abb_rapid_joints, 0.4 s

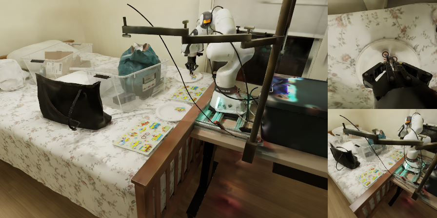R joints -60 55 8 -83 -17 139 -123, 427 -584 41, -2 -8 -100, -99 16 1, 12. Camera -228 1201 718, 41 -77 -49, -88 -47 0
MoveAbsJ [-60.0,55.0,8.4,-83.2,-17.2,139.4,-122.7], vmax, fine, tool0;
g_MoveTo 11.9;

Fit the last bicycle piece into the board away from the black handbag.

MoveAbsJ [-59.7,46.3,8.5,-93.7,-16.8,140.4,-117.3], vmax, fine, tool0;
g_MoveTo 0.3;
